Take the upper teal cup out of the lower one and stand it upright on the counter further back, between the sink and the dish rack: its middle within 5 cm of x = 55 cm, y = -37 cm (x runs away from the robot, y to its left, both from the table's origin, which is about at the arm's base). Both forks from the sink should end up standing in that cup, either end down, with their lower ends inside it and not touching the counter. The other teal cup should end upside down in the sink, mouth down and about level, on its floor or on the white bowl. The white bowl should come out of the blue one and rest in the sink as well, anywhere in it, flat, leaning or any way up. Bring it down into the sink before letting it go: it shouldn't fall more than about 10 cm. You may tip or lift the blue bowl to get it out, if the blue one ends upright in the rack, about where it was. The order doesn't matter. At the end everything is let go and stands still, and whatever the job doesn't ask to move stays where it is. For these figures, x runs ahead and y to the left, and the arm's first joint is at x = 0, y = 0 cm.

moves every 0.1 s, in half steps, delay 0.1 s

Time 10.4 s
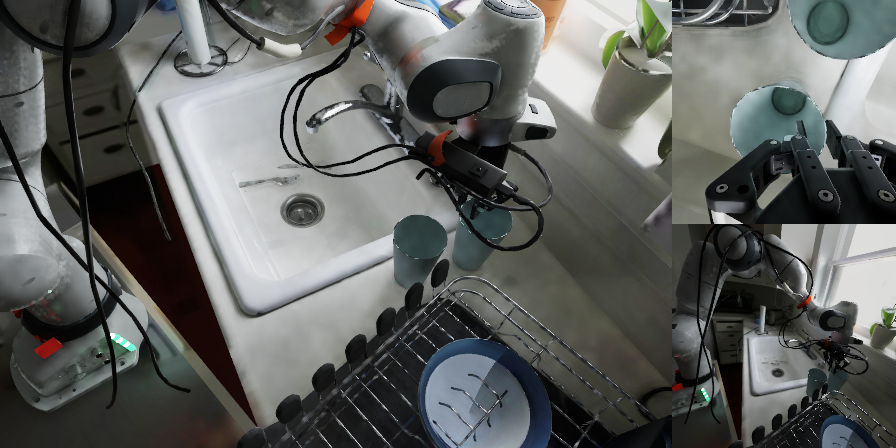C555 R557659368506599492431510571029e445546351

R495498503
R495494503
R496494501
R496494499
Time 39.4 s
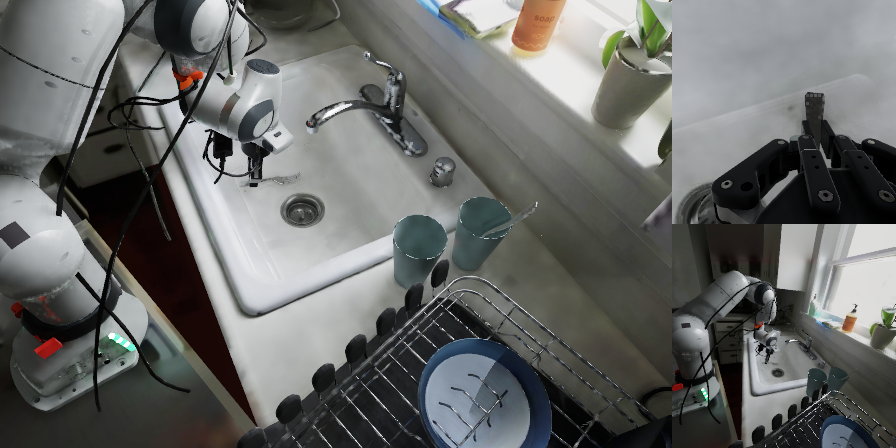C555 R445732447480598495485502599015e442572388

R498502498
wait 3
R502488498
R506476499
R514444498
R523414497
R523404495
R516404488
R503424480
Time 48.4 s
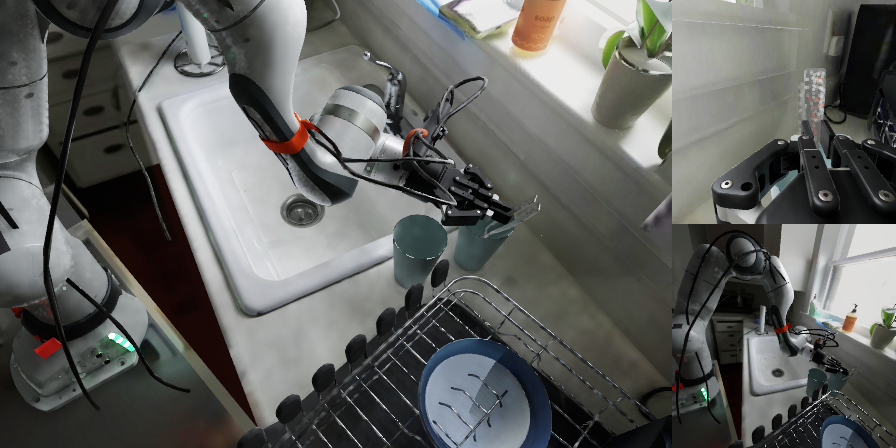C555 R570648358589511455455496411015e443548359

hold
hold
hold
R500500500500500500518
R500500500500500500518
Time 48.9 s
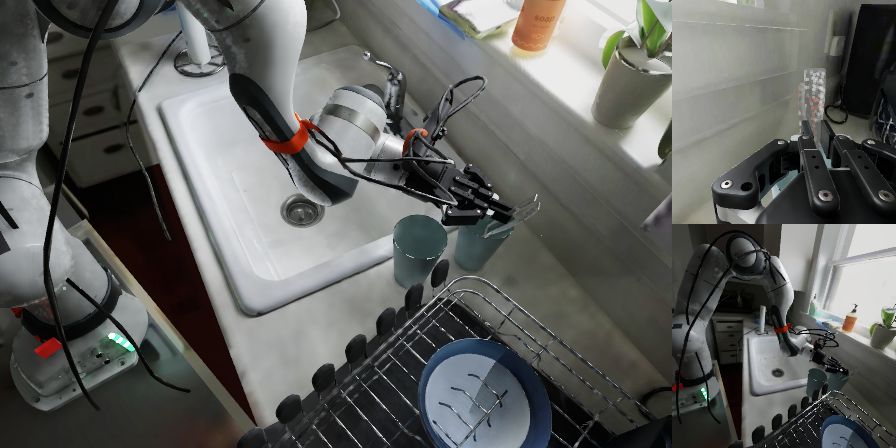C555 R570648358589511455456496410015e443548359

R500500500500500500518
R500502500500500500508
hold
hold
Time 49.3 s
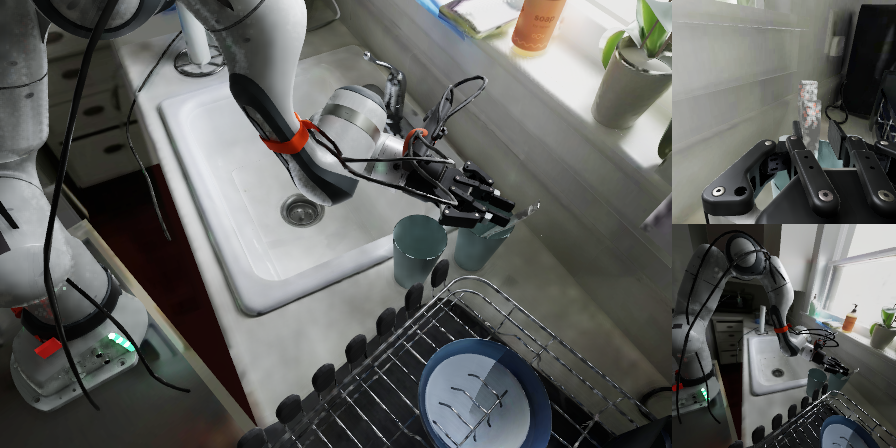C555 R570648358589511456456496410033e443548359

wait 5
R491490505
R480482509
R455460520
R428438526502502502500
R416426508506510513500
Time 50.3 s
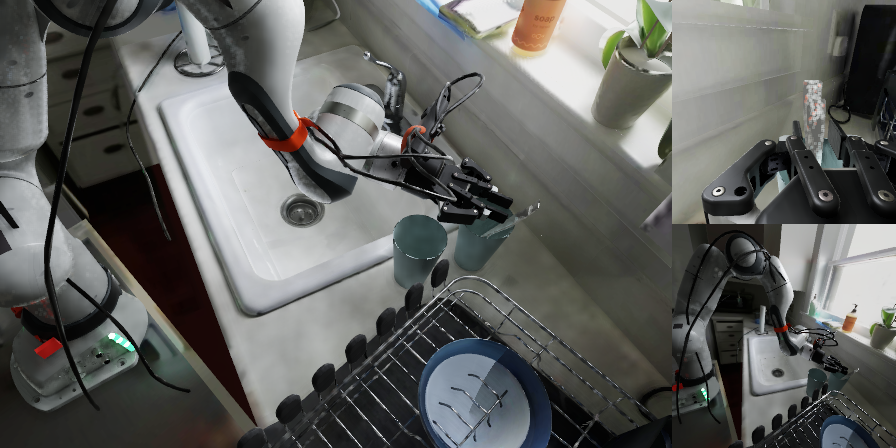C555 R569647361590511457457497410033e441547359

R412422483509518522500
R427430445517528539500
R441444419525532552500
R450454396534536559500
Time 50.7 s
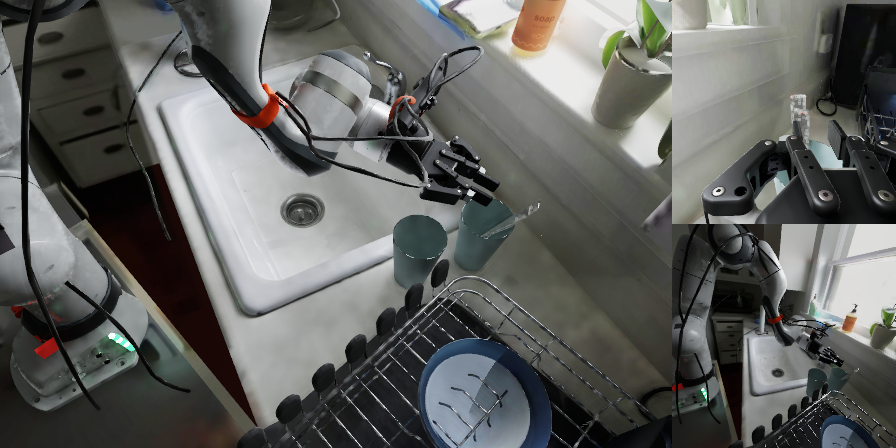C555 R560639361584522450449499414033e433540353

R456462384537536562500
R455472376544534561500
R453480376550530558500
R445494367557528553500
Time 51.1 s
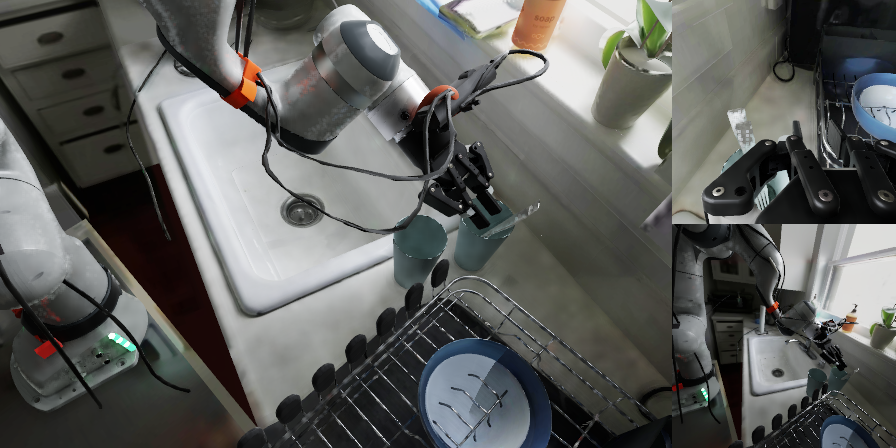C555 R555634344560555442432498427033e425534342

R438502360560526547500
R428512354565524540500
R420520355568524534500
R414528358569522528500
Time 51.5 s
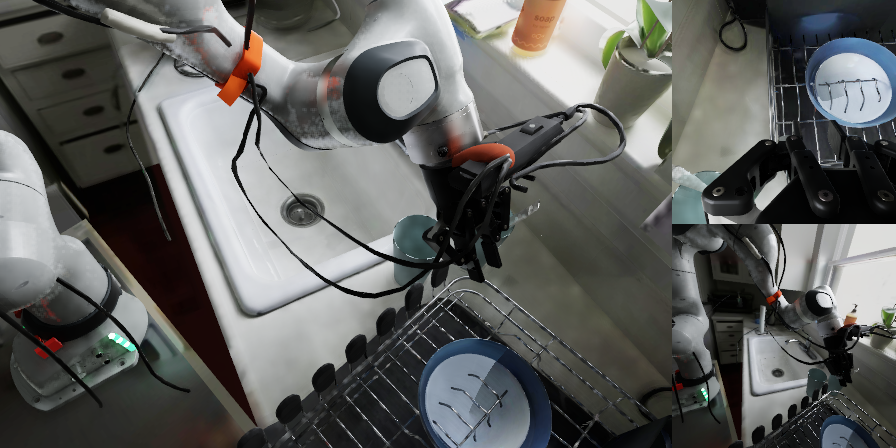C555 R549634321535582454420501440033e420531333

R413532364570520522500
R414536370568520516500
R415538374567518512500
R424536394560516507500
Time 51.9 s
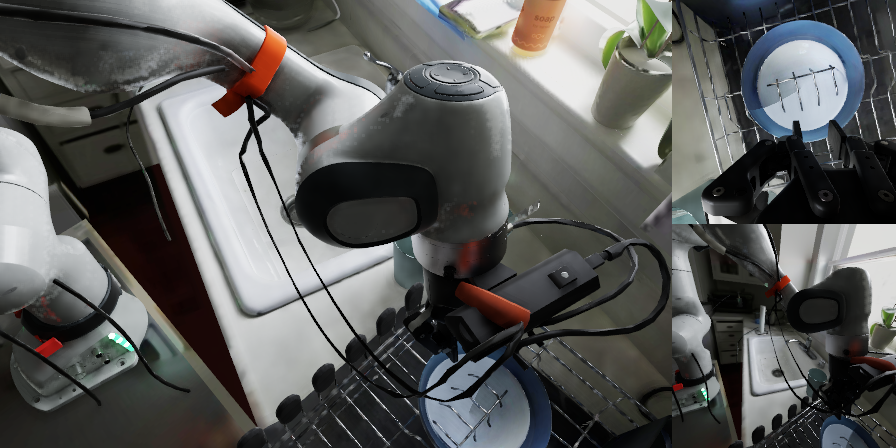C555 R538638297519596481411509455033e417531326

R432534411554512506500
R451528446540506506500
R468520469530502504500
R487510494518498505500
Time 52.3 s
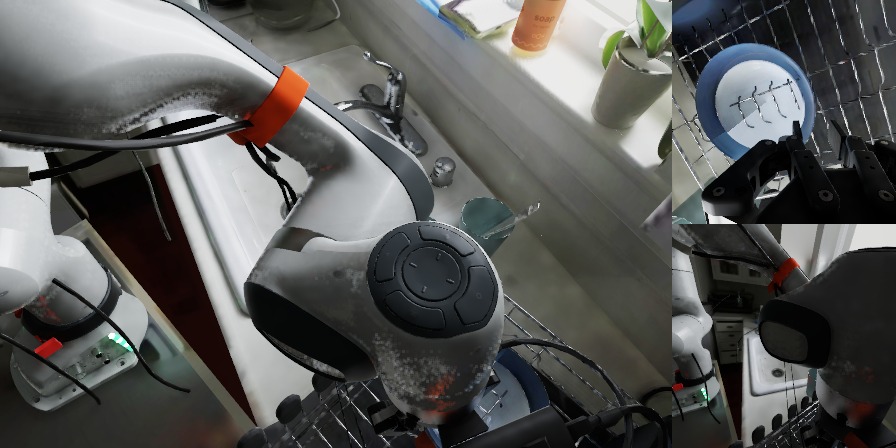C555 R528643280517599503407517468033e417531322

R497506508512496504500
R498502512508494503500
R498500514508494501500
R498500514508492501500
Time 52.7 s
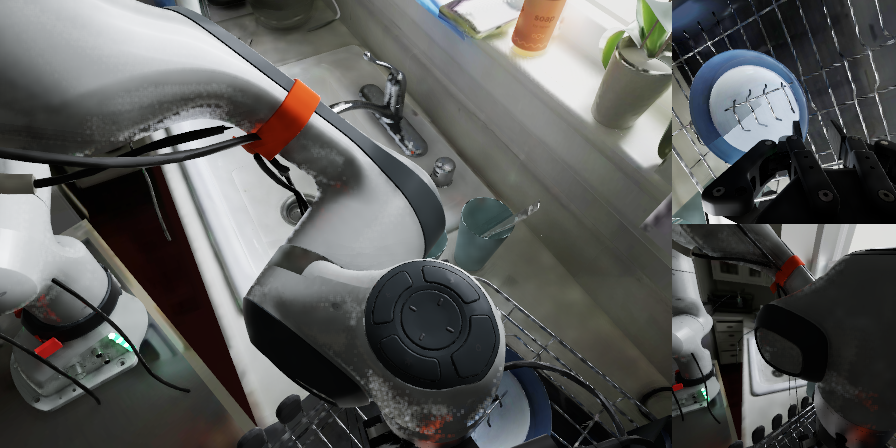C555 R527644279516599506406517470033e418531323

R496498514508492501500
R497498510506494501500
R497498506
hold
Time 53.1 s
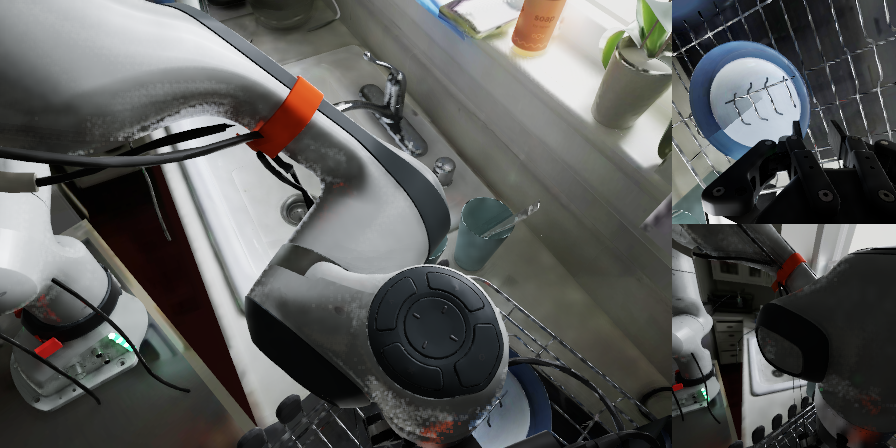C555 R527644280515598509407518468033e419531323

hold
hold
hold
hold
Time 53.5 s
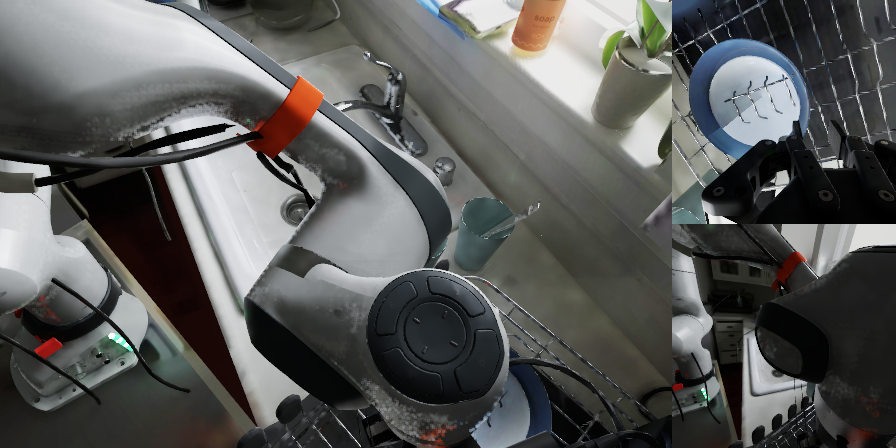C555 R527644280515598510407518467033e419531323

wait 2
R504518503
R506534503
R511564506502500502500
R516588504
R518584499
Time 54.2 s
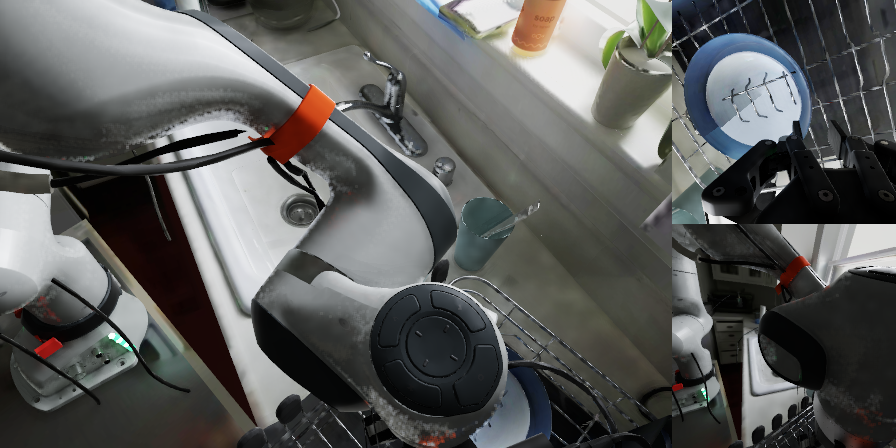C555 R527648282515598513407518468033e422532324

R519572493
R517548492
R515528492
R513512494
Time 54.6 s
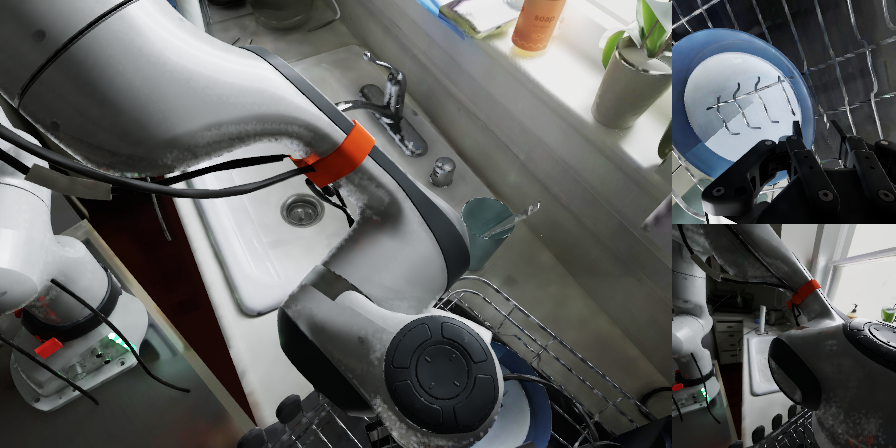C555 R528658283512598513407516468033e430535326

R511504494
R511502494
R509504495
R509504495497502495468
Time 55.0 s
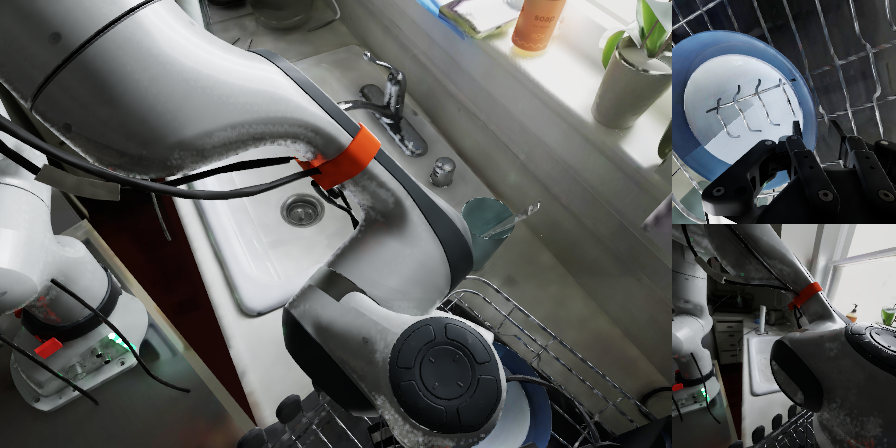C555 R529658282513598512407516468033e431535327

R505506497499500496468
R501506496498500498471
R497506495500500500482
R496504497500500500492
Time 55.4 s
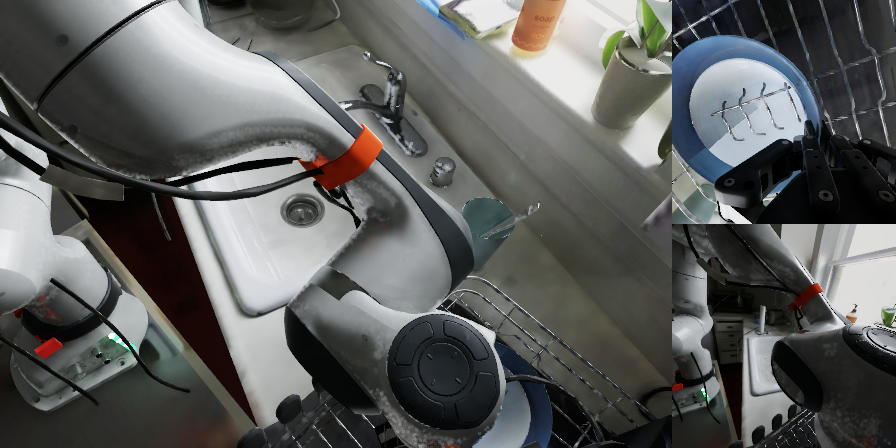C555 R530659282514598511407517467006e431535327

R494504497
R494502499
R494502499
R494502499
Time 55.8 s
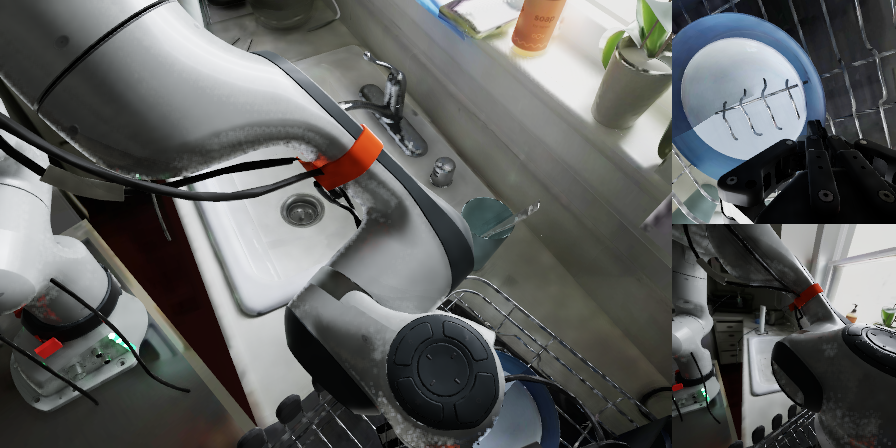C555 R530659282515598511407518467003e431535327

R494502499
R494502499
R494502499
R494488499
R496474499
R496462499488500496497
R496448497477502493497
R502440500458502486497
R507436509445502478497
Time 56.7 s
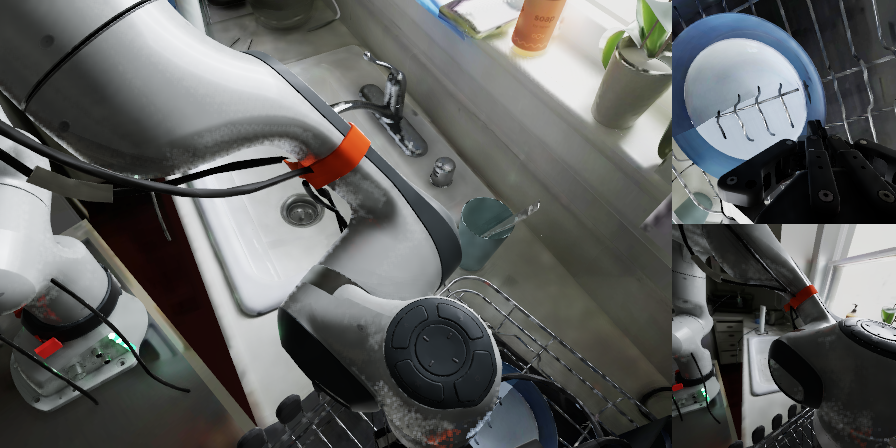C555 R529657279514599502407514465003e429534326

R508440515447502476497
R509446523457502474497
R508448517459502474497
R510452512467502475497
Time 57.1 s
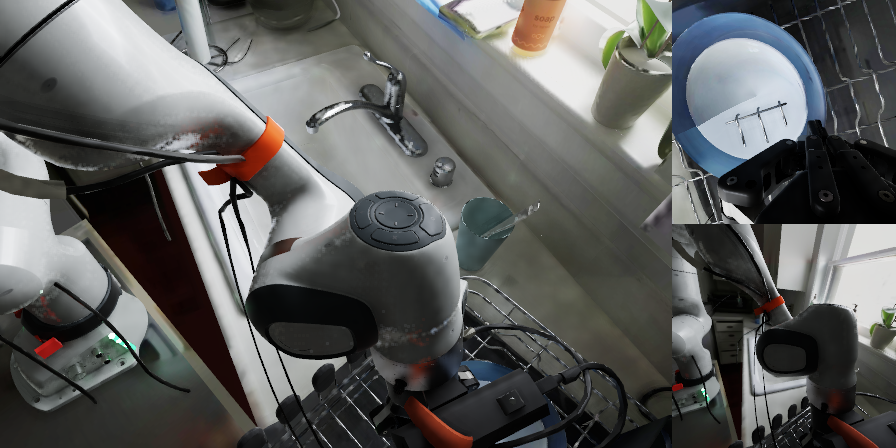C555 R529653278521594473409509460003e420532325

R511452508461504474497
R514454502467504477497
R515450496453504473497
R516446490442504471497
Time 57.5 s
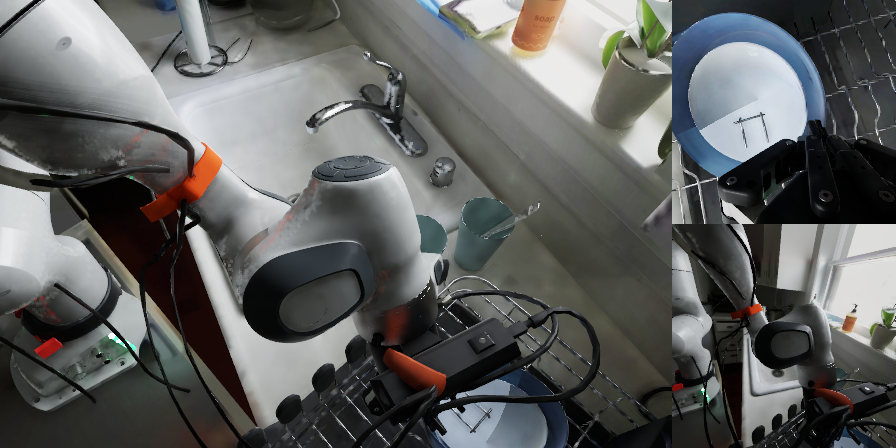C555 R528651280529585456410508456003e416531324

R514440484428506467497
R517434482422506464497
R523428483419506462497
R526428486421504462497
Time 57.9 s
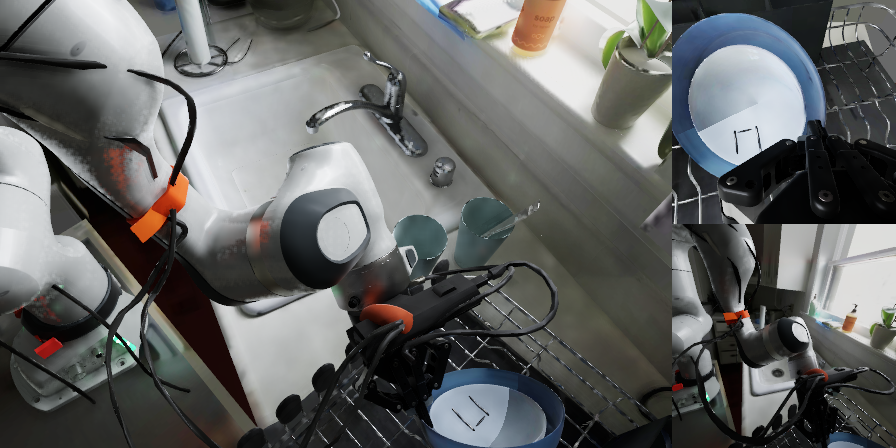C555 R527649280537563432412501453003e417531326

R530430488425502461497
R533438493440502465497
R533442493452500469497
R533446495469500475497
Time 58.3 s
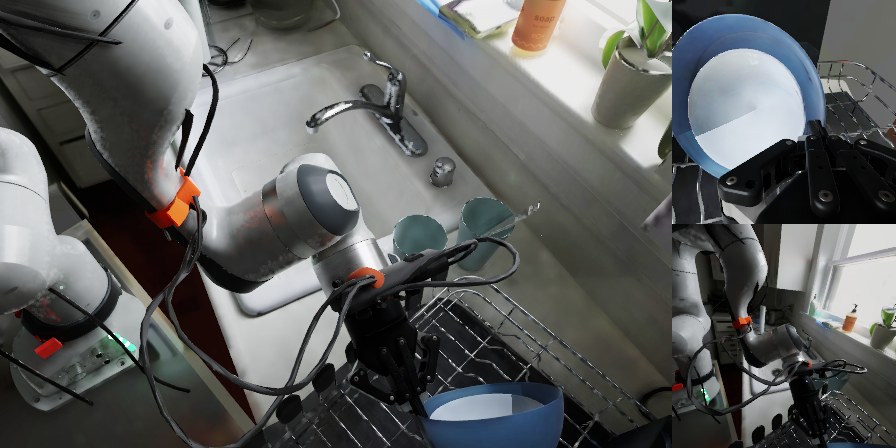C555 R526646279542534416411494454003e423532331

R533446495479500479497
R531446494487500480497
R533442495489500480497
R533442495489500480497
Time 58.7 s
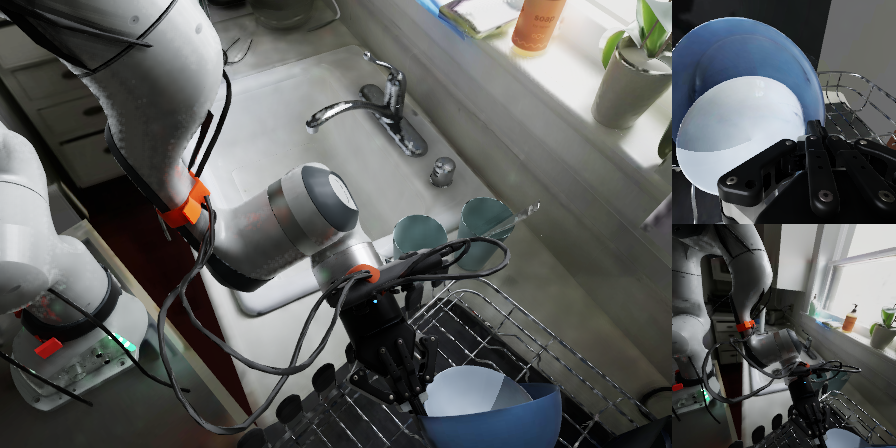C555 R527646278542528414411492454004e426533334

R533444495489500480497
R529452498492500483497
R518468499496500489497
R508484497499502494497
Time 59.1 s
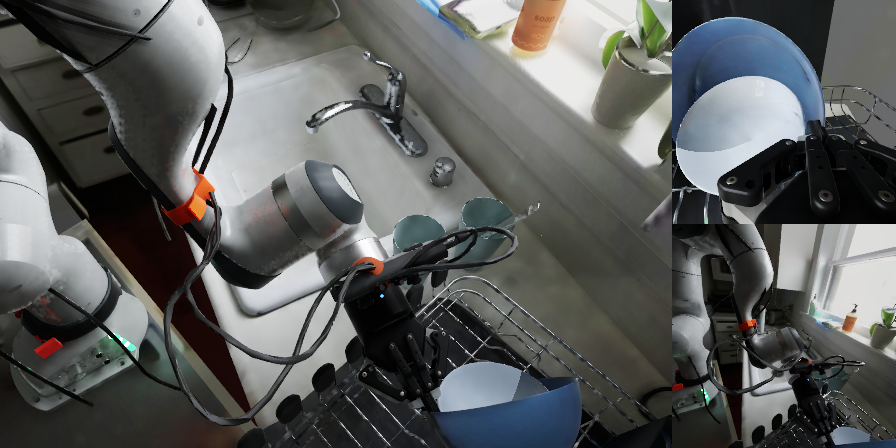C555 R530641278544521413411497454003e426533334

R501494496
R497500495
R494502497
R496504497
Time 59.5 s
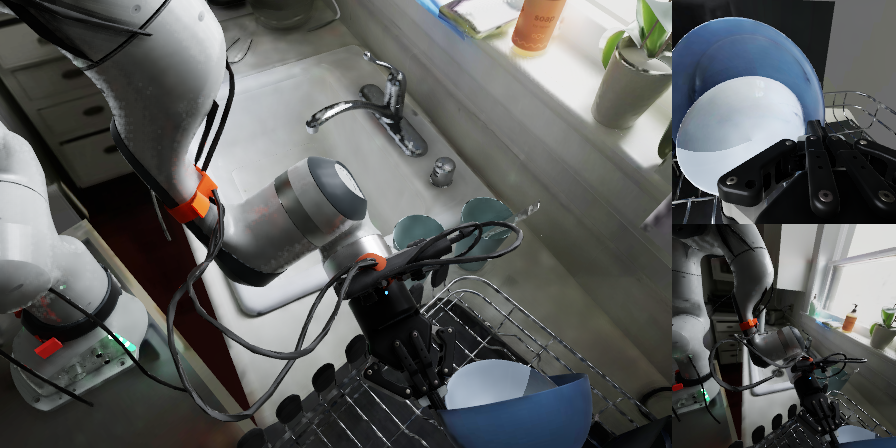C555 R531639278544520413411499454003e426533334

R496504499
R496504501
R496504501
R496504501
R496504499
R496504499
R496504499
R496504501
R498502502
hold
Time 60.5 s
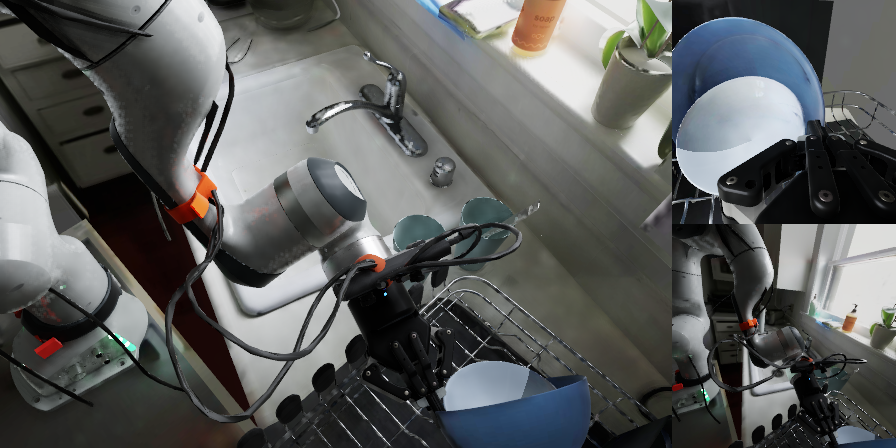C555 R531639278544520412411499455003e426533334

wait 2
R500504502506498503497
R499508504511498506497
R499518508529500510497
R499524510544500515497
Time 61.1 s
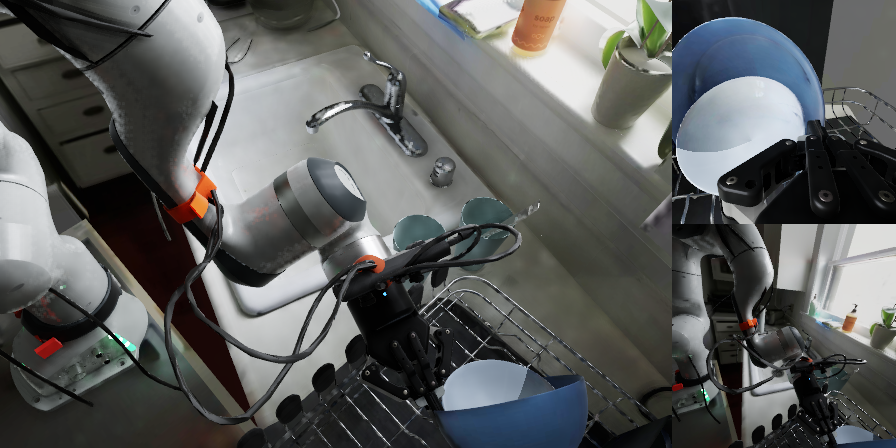C555 R530641279544523413411499455003e425533333

R500526514560498521497
R502524516570498522497
R501522524573498523497
R499520532574496521497
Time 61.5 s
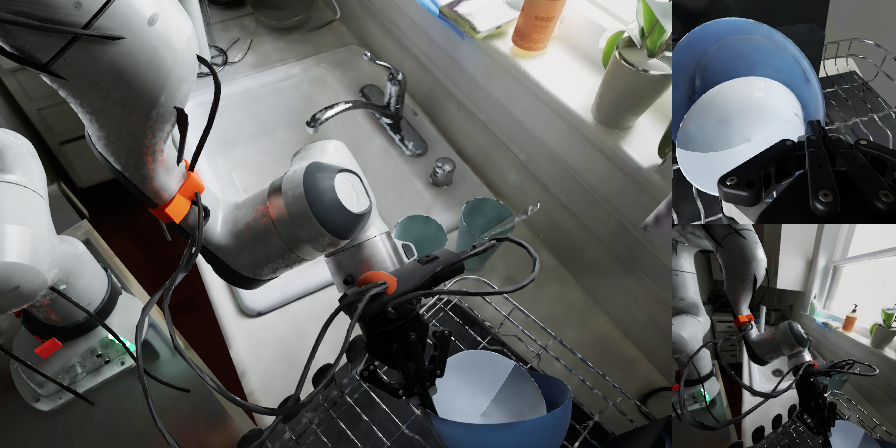C555 R529648282538552424410504457003e420531329

R500520542572494521497
R499520548568492518497
R502518541557492514497
R501518533543492508497
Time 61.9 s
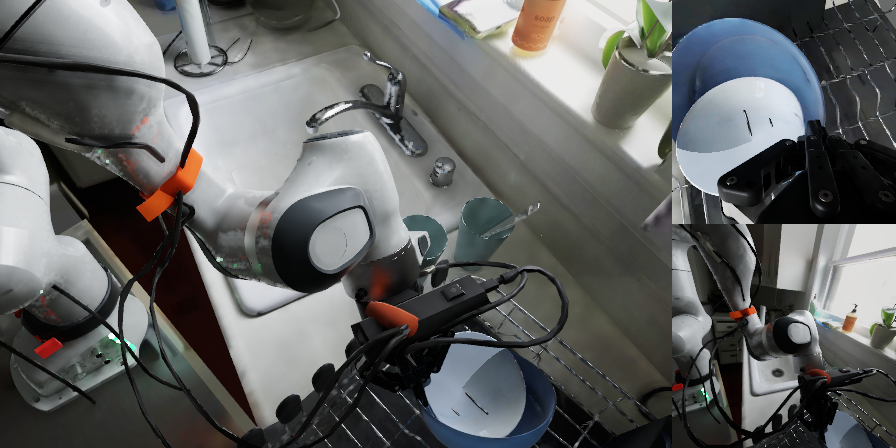C555 R527652288529581448408509461003e416530325

R501522520528492504497
R502526512516492500497
R505524505508494499497
R508522501504494499497
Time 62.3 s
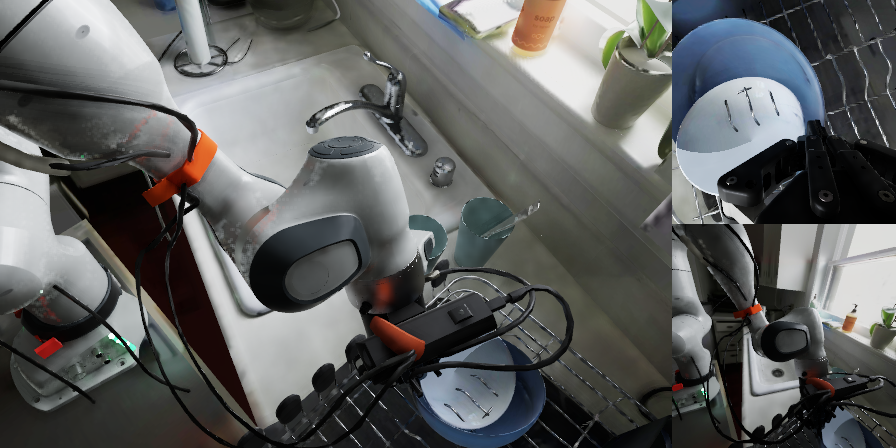C555 R526655291527588461408511462003e416530324

R510516497502494498497
R512512498501494496497
R513510496
R511508496
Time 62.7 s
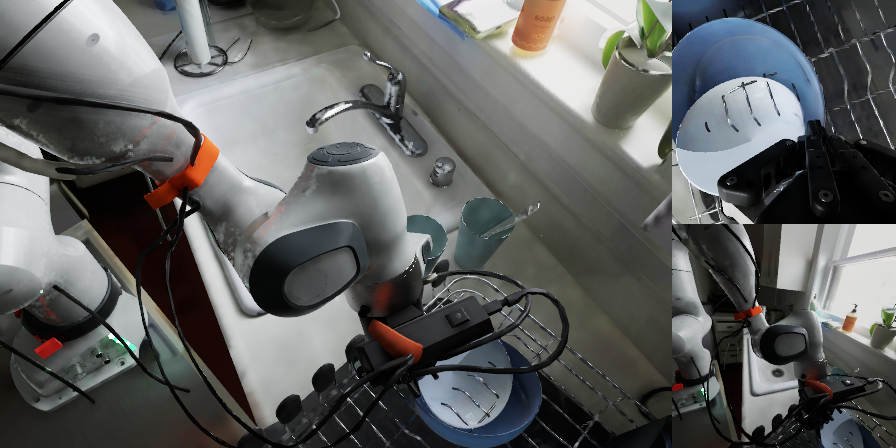C555 R526657292527589462408511462003e417531325

R511508496500496498525
R509508495500496498525
R509508495500496498522
R507510495500496500512
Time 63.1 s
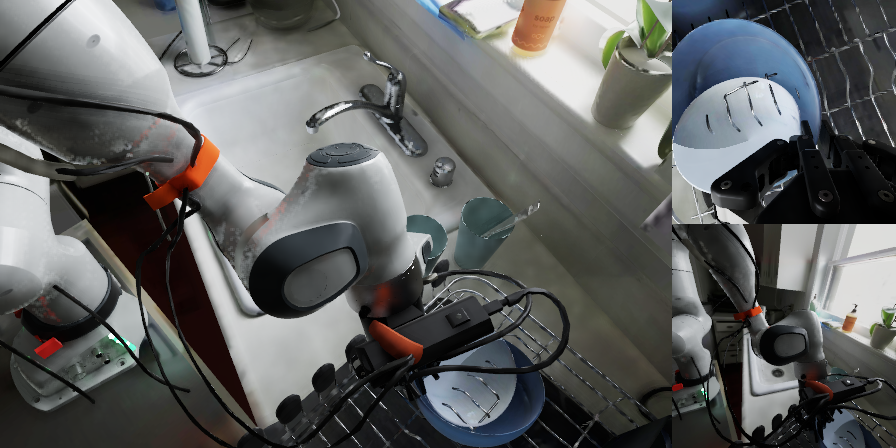C555 R526657292528588463409512462021e417531325

R505508495
R503506496
R503502496
R504498499
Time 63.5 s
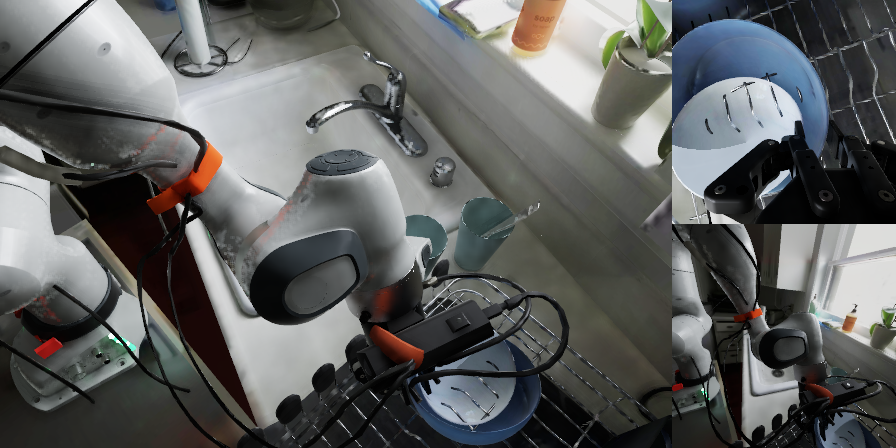C555 R527659292528589463409512460028e419531325

R502496498
hold
hold
hold
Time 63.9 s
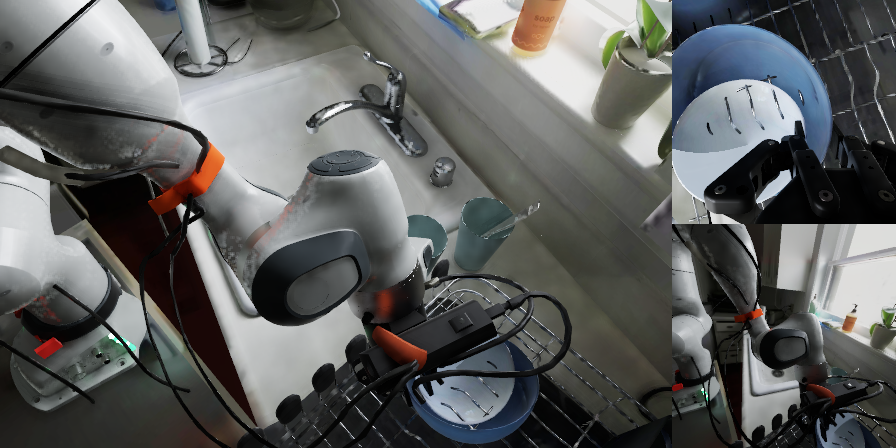C555 R527658291528588463409512460028e419531325

R495486505
R492474511
R483440522
R473410530502504500500
R470404536508514501500
R470410538516524502500
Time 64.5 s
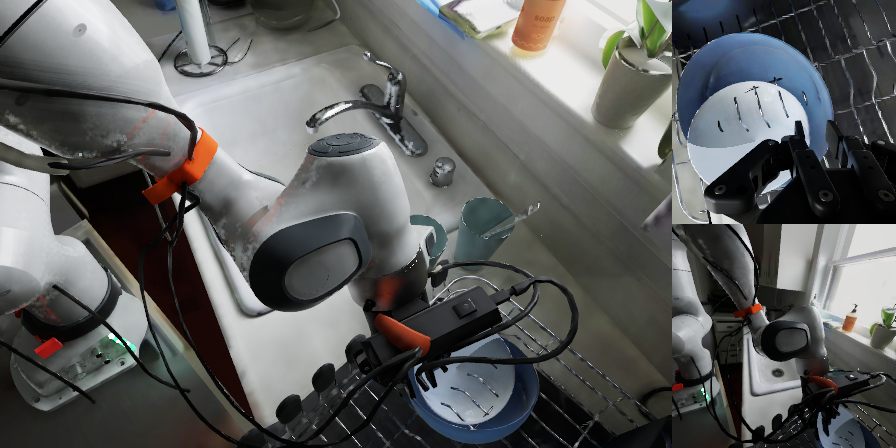C555 R528652293529588462409513460028e414530324

R476442537527540506500
R487470534535554507500
R499490534539562510500
R508500531541566510500
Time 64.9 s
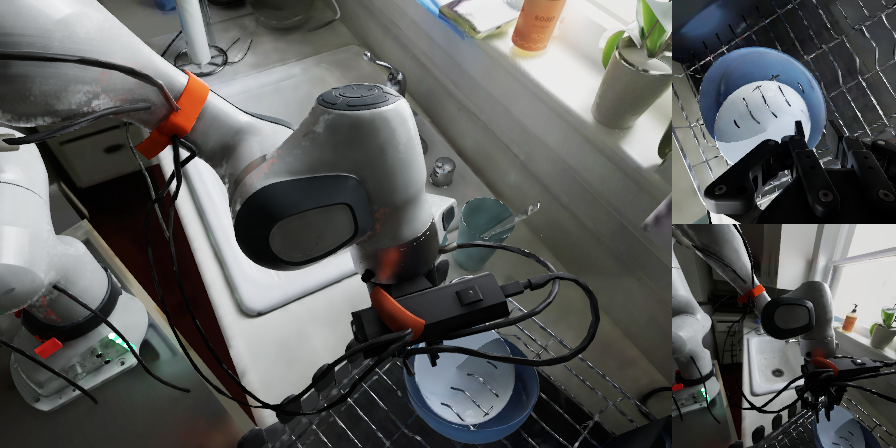C555 R526642297522593470403517481028e407529322

R514506528541570510500
R519510525541574510500
R519510525541576512500
R520508527543576512500
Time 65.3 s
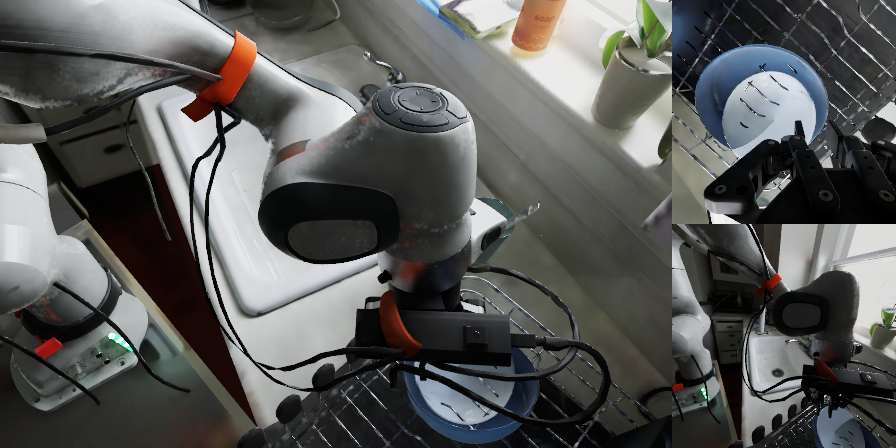C555 R528642301513598486402515516028e412530324

R522506527543576512500
R522504529543576512500
R520504529539572512500
R518502527537566511500
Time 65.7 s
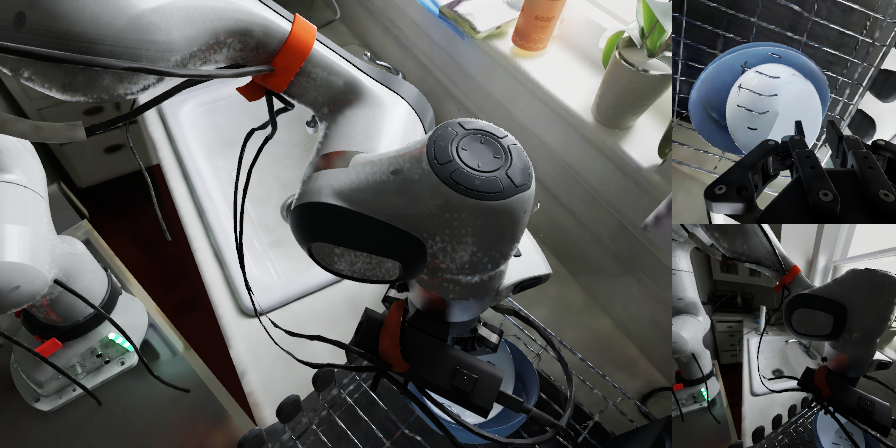C555 R532643304508600505415505552028e419531326

R511502524531552511500
R505500519523540509500
R500500514515526510500
R498498514511518510500
